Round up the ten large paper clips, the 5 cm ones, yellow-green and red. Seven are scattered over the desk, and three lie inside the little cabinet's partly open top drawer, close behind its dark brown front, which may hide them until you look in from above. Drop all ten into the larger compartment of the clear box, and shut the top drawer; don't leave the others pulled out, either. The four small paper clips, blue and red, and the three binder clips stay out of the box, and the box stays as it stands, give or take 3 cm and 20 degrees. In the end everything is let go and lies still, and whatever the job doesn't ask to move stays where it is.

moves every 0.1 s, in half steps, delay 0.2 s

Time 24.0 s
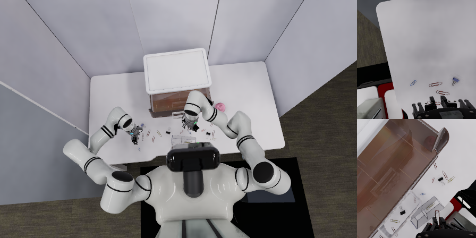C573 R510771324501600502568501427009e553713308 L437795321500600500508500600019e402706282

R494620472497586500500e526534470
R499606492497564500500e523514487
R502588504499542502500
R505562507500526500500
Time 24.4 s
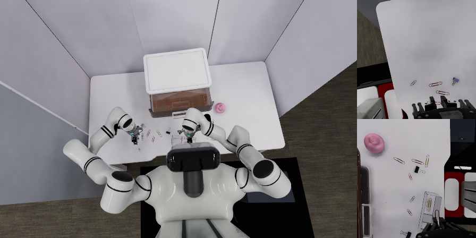C573 R508795317500600501507501400009e555725297 L437795321500600500508500600019e402706282

R502540501500512500500
R499518502e503492512
R500506500e503490512
R502498507
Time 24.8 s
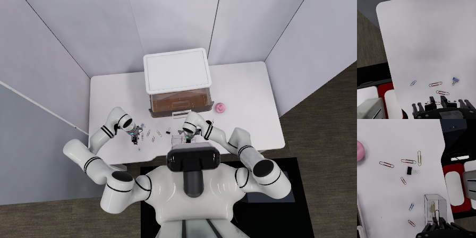C573 R508807317500600501491501400009e556726296 L437795321500600500508500600019e402706282

R503500505
hold
hold
hold
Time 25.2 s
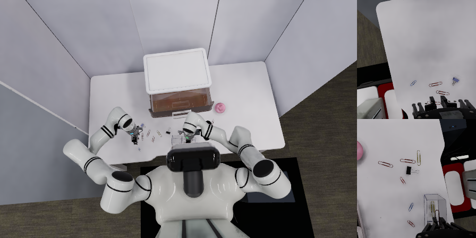C573 R508807318499600501491501400009e557725297 L437795321500600500508500600019e402706282

hold
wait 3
R500498500500500500511
R500498500500500500511
R498482503500498500508
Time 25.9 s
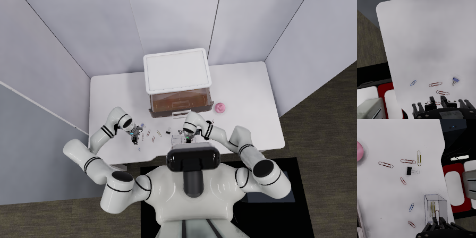C573 R508807318500600501490501400010e557725297 L437795321500600500508500600019e402706282

R495468506500494500500e504470536
R491446518506462499500e508454555
R494430533510434497500
R493428535512414497500
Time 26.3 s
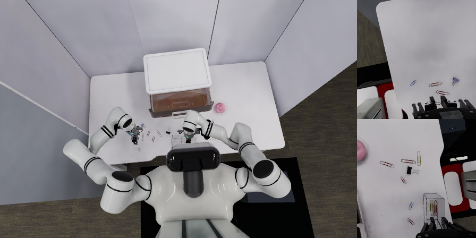C573 R508803318500600500497500400019e558722301 L437795321500600500508500600019e402706282

R495432532514400495500
R497434530513398493500
R497436530515398491500
R495436532514398488500
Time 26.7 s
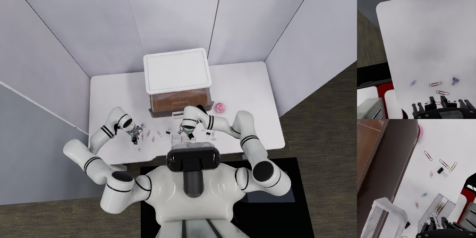C573 R506789324499600508560507420019e559711310 L437795321500600500508500600019e402706282

R494434533515400487500
R494436533514418488500
R497438530511434489500
R498452534506458492500
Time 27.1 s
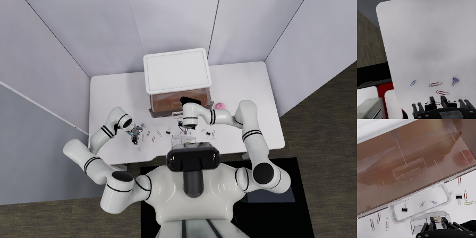C573 R505776330499599517598504483019e559700317 L437795321500600500508500600019e402706282

R496464540502478497500
R495484555501494498500
R491494567
R490496574
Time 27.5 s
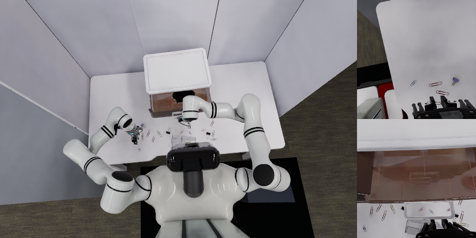C573 R505768337498598520599499512019e559692320 L437795321500600500508500600019e402706282

R490496571e481498498
R491498569e477498497
R492502565
R492500555
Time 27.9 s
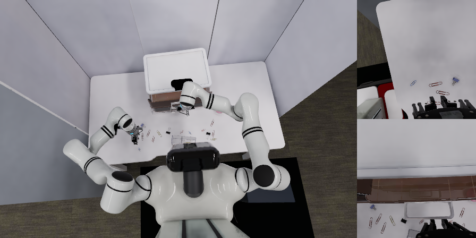C573 R503767351498598520599499512019e555689320 L437795321500600500508500600019e402706282

R491498547
R493498532
R493500522
R494500508
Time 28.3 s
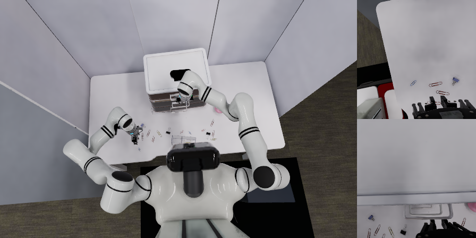C573 R502767362499598520599499511019e550687319 L437795321500600500508500600019e402706282

R495498506
R497498508
R497498508
R497498508
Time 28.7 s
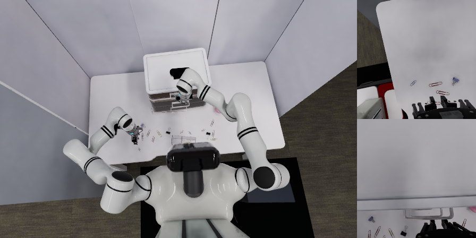C573 R502767363499598519599499511019e548686319 L437795321500600500508500600019e402706282

R498498506
R498498506
R498498506
R498498506
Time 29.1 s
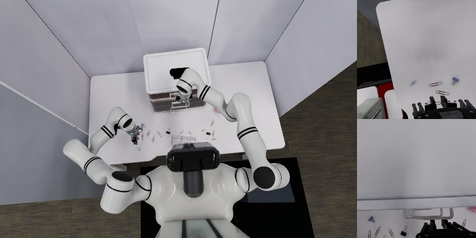C573 R502767363499598519599499511019e548686319 L437795321500600500508500600019e402706282

R498498506
R499506492
R502516478
R508546461
R511568453
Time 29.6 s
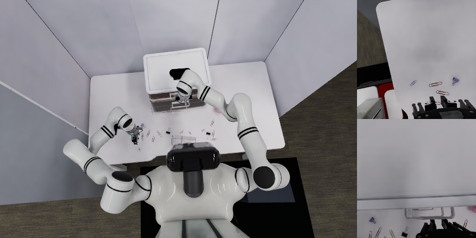C573 R501768362498598521599500510019e549688319 L437795321500600500508500600019e402706282

R506594464
R501606483
R501584506
R498558519
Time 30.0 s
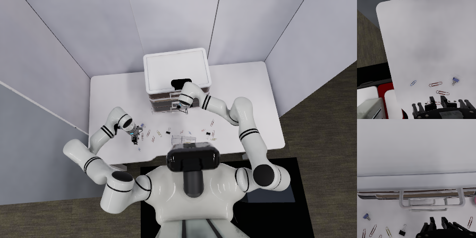C573 R502782357498598522599500511019e552696317 L437795321500600500508500600019e402706282

R495526526
R491508521
R493500512
R496500502
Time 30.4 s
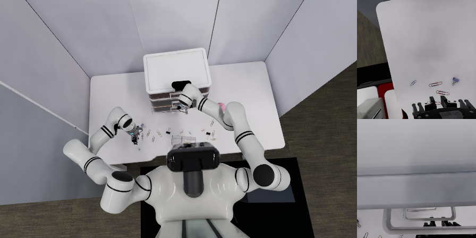C573 R503792361498598521599499511019e547699315 L437795321500600500508500600019e402706282

hold
hold
R512502491
R525504484
R562520462498520503500
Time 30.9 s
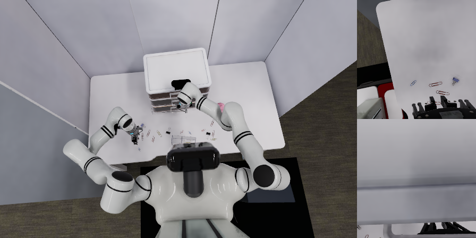C573 R502792362498598521599500511019e547699314 L437795321500600500508500600019e402706282

R582530447495538506500
R597544434488566509500
R598548430485588513500
R590548428485596513500
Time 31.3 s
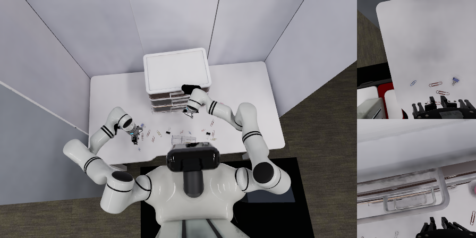C573 R513796354498598520599505489019e562706314 L437795321500600500508500600019e402706282

R584548431484600510500
R577548431485600509500
R577550431485600506500e545562426
R574550428486590505500e537560420
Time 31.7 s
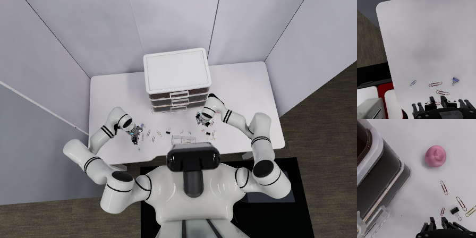C573 R530805341499599511566509425019e577716306 L437795321500600500508500600019e402706282

R570554423486582505500
R559548434490562503500
R552542444492544501500
R530530462494524501500
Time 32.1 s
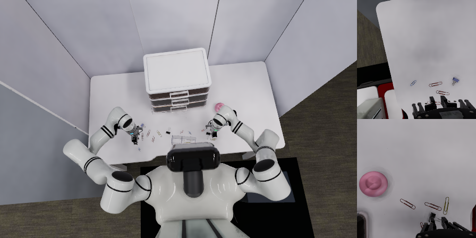C573 R545815329500600503507503400019e585726292 L437795321500600500508500600019e402706282

R521522473497512500500
R507512485
R503504490
hold
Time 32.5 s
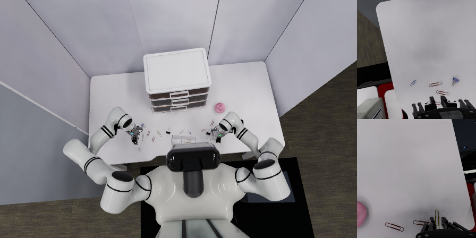C573 R551820323500600501491501400019e588729285 L437795321500600500508500600019e402706282

R498500496
R498500496
R498500496
R498500496
R498500496
R498500496
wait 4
R500512500
R500524500498502499500
R501532498
R499532502
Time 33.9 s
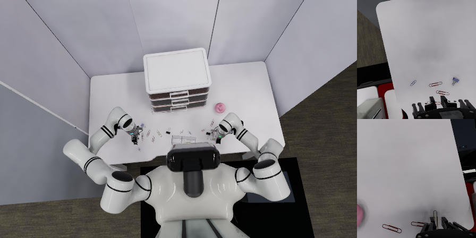C573 R551822322500600500490500400019e588729284 L437795321500600500508500600019e402706282

R499524502
R500514503
R502506501
R503502502
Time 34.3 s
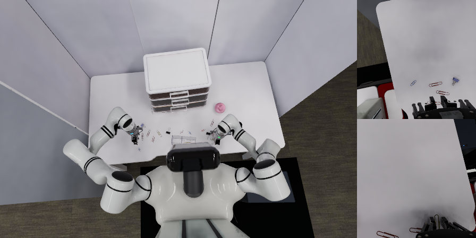C573 R551827322500600500489500401019e586730284 L437795321500600500508500600019e402706282

R503502502
R502502501
hold
R503502502
R503502502
hold
R502506501500500500488
R503508502500500500488
R501506498500500500493
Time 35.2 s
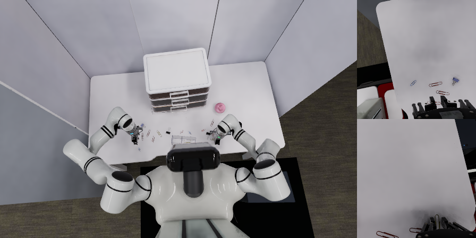C573 R551828322500600500490500401016e585730284 L437795321500600500508500600019e402706282

R502504497
R502504497
R502504497
R502504497
R502504497
R502504497
R502504497
R498488496
R495472496
R473440499
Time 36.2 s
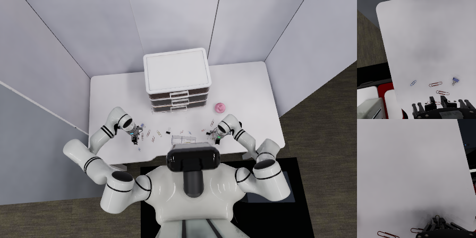C573 R551828322500600500490500401009e585730285 L437795321500600500508500600019e402706282

R453418499
R423414498
R407420493
R388436491
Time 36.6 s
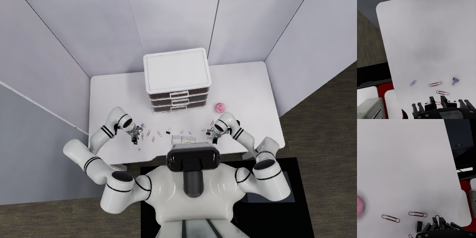C573 R544815320501600500489500401009e583730287 L437795321500600500508500600019e402706282

R381452490502500501500
R392482489e420480537
R406506490e433478531
R441516497
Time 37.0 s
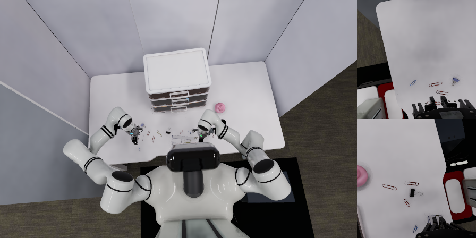C573 R522804318500600500488500401009e569728293 L437795321500600500508500600019e402706282

R464516497
R487510500
R496502502e501492511
Re506492512
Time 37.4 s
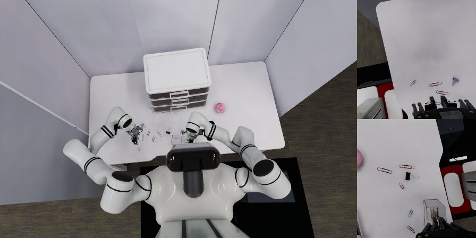C573 R512807317500600500489500401009e560726297 L437795321500600500508500600019e402706282

R503500505
R502500504
hold
R502500504
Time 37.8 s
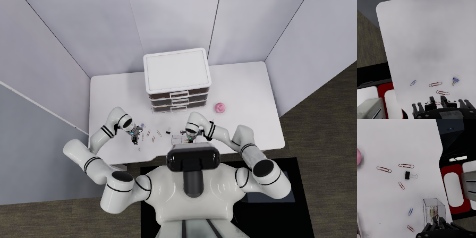C573 R511807317500600500489500401009e560725298 L437795321500600500508500600019e402706282

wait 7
R500498500500500500511
R500498500500500500511
R513494513500498500508
R526488525500496500500e531476532
R557490550500470500500e555462546
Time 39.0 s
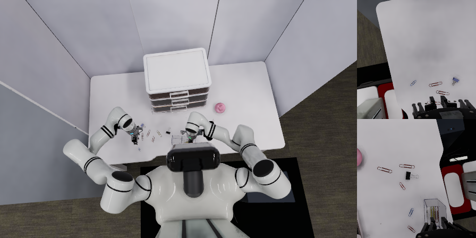C573 R512807317500600500489500401018e561724299 L437795321500600500508500600019e402706282

R580492573503444500500
R596508585503420500500
R596526582501400498500
R594540578501404498500
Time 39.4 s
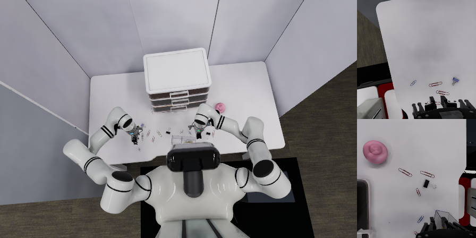C573 R523805328499600500523500403019e571718305 L437795321500600500508500600019e402706282

R583546573501408498500
R568548559501432498500
R556546549500452500500
R537536531500472500500
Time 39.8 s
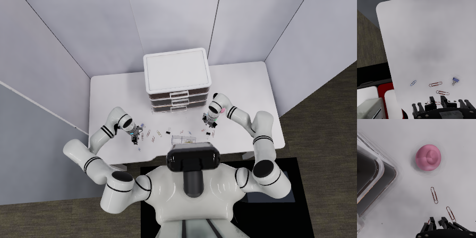C573 R540814343500600500582500442019e578713309 L437795321500600500508500600019e402706282

R519524518500490500500
R502512507
R497504500
R494500498
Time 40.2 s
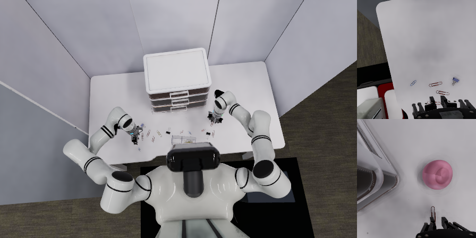C573 R548820349501600501591500459019e575713310 L437795321500600500508500600019e402706282

R495500496
R495500496
hold
hold
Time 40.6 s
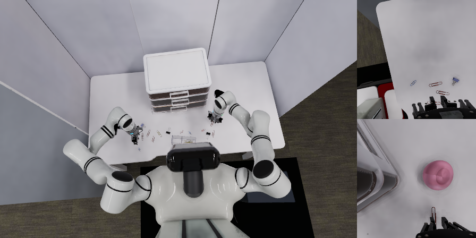C573 R548820349500600501591500459019e575713310 L437795321500600500508500600019e402706282

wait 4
R497514500
R496526499
R491532498
R491532498
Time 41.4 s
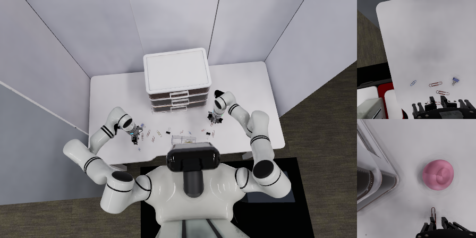C573 R548822349501600500591500459019e573713309 L437795321500600500508500600019e402706282

R494522498
R494512498
R494506501
R496504502
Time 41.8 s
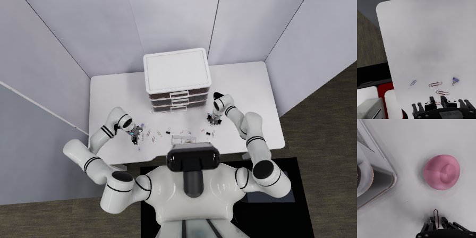C573 R547827349501600500591500459019e568715309 L437795321500600500508500600019e402706282

R496502502
R497502500
R497506500500502500488
R497508500499502502488
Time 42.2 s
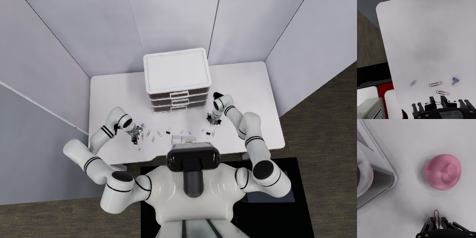C573 R547828349501600500591499459018e566715309 L437795321500600500508500600019e402706282

R500506500500500500493
R501504498
R501504498
R502504497
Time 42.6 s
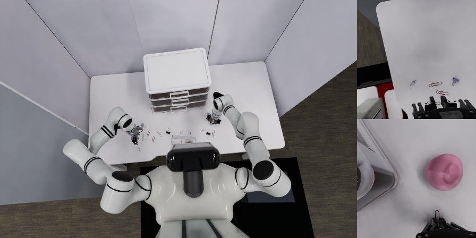C573 R547828349500600500591500458009e564715309 L437795321500600500508500600019e402706282

R502504497
R501504498
R501504498
R502504497
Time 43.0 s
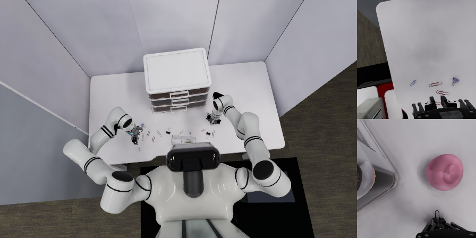C573 R547828349500600500591500459009e565715309 L437795321500600500508500600019e402706282

R502504497
R502504497
R501504498
R501488496
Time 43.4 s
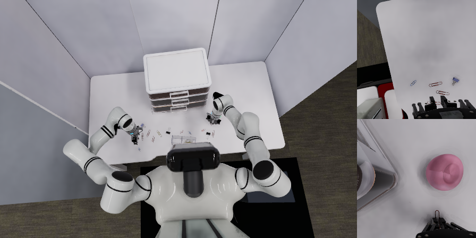C573 R547828349500600500591500459009e565715309 L437795321500600500508500600019e402706282

R499470494
R487442487500510500500
R476424479501520498500
R451426459501546498500
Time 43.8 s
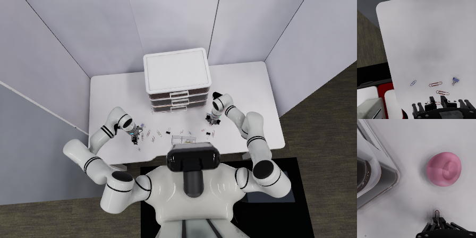C573 R545824347500600500590500456009e570714309 L437795321500600500508500600019e402706282

R435436444501572498500
R417454430500586500500
R410466427499594502500
R408480426499584502500e445540472
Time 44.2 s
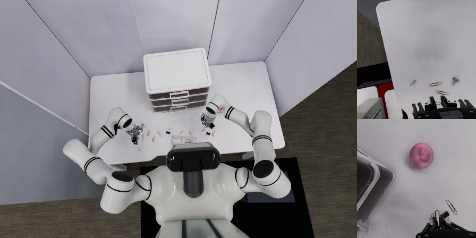C573 R534810338501600500561500421009e575713309 L437795321500600500508500600019e402706282

R410488430502574501500e436538468
R422496434499556502500
R430500443499536502500
R452504465500520500500
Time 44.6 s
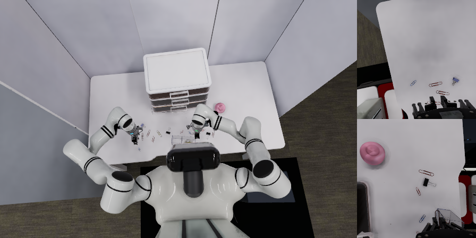C573 R517806325500600500503500400009e566719305 L437795321500600500508500600019e402706282

R469506475500508500500e478492506
R487504490e494488511
hold
R502500504
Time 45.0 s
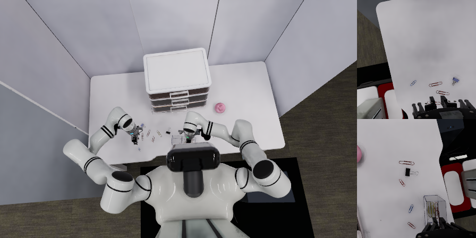C573 R508807317500600500488500401009e559721303 L437795321500600500508500600019e402706282

hold
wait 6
R500500500500500500540
R500498500500500500540
R513494503500500500540
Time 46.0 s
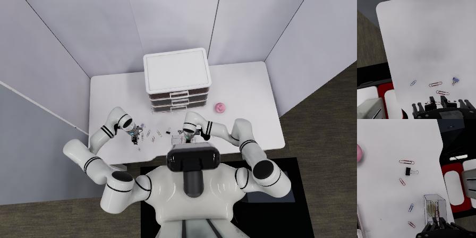C573 R508807318500600500488500401014e559720303 L437795321500600500508500600019e402706282

R525490507500502500524e530482521
R559490518500504500512e558482523
R584488535500506500500
R607506538500512500500
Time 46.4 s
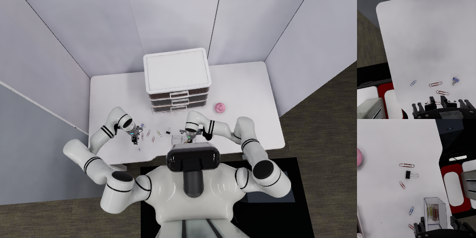C573 R512805318500600500488500401059e563719305 L437795321500600500508500600019e402706282

R612516539500516500500
R608536534498516499500
R601550533500514500500
R580556524500512500500e537518466
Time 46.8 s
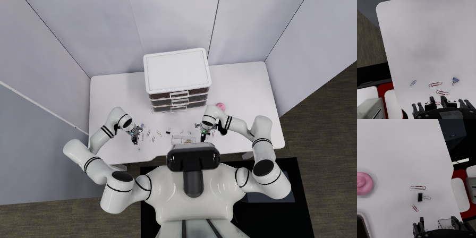C573 R532807326500600500481500402061e579718305 L437795321500600500508500600019e402706282

R563556517498510499500e518522471
R531542506499506502500
R514528501
R503514500
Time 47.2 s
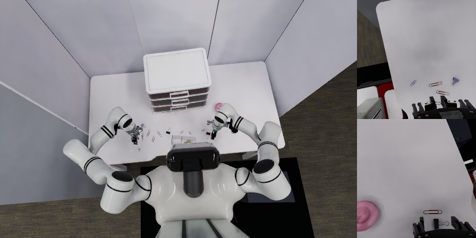C573 R547818331500600500475500403062e587720300 L437795321500600500508500600019e402706282

R501504498
hold
hold
hold
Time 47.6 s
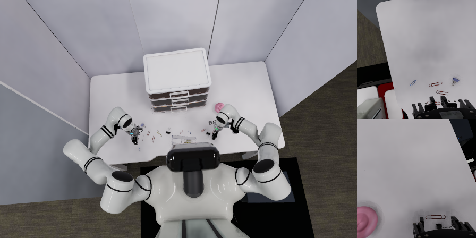C573 R548820331500600500474500403062e587721299 L437795321500600500508500600019e402706282

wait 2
R498512499
R498524499500502500500
R500532497
R500534497
R500526497
R498516499
